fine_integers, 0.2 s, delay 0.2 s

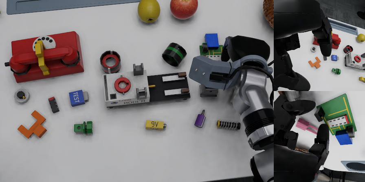R 363 -214 31, 0 6 -100, 100 -6 0, 36, tips 4 62 128, 2 105 124, -41 42 60. L 161 278 264, -25 -55 -79, -92 40 2, 57, tips 1 -52 120, -3 -123 127, -40 -49 61. Camera 54 30 776, 34 -3 -94, -8 -100 0
36344,-21383,3064,-22596,-21216,-602,3602,359,6206,12817,169,10543,12360,-4091,4179,5978,16071,27780,26409,14054,-21242,4588,5717,148,-5208,12042,-267,-12336,12740,-3955,-4877,6055

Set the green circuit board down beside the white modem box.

36416,-21294,2014,-22564,-21223,-678,3286,349,6145,12829,157,10594,12369,-4091,4179,5978,16061,27790,26393,14061,-21239,4581,5427,132,-5153,12043,-280,-12386,12741,-3955,-4877,6054
